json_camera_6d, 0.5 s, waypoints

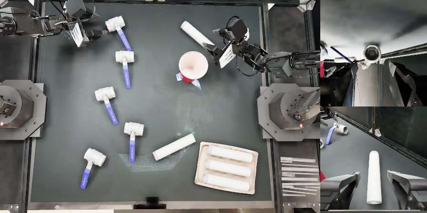R 174 -238 851, -67 -50 55, 66 -74 14, 53. L -211 -290 860, 75 -27 60, -42 -90 13, 58. Camera 863, 4 -15 -99
{"right": {"position": [0.174, -0.238, 0.851], "rotation": [-0.338, -0.463, -0.820, 0.663, -0.735, 0.142], "gripper": 0.053}, "left": {"position": [-0.211, -0.290, 0.860], "rotation": [-0.500, 0.355, 0.790, -0.425, -0.895, 0.133], "gripper": 0.058}}

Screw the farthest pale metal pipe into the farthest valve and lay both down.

{"right": {"position": [0.174, -0.241, 0.852], "rotation": [-0.336, -0.464, -0.820, 0.669, -0.730, 0.139], "gripper": 0.052}, "left": {"position": [-0.207, -0.294, 0.853], "rotation": [-0.484, 0.340, 0.806, -0.420, -0.899, 0.127], "gripper": 0.058}}
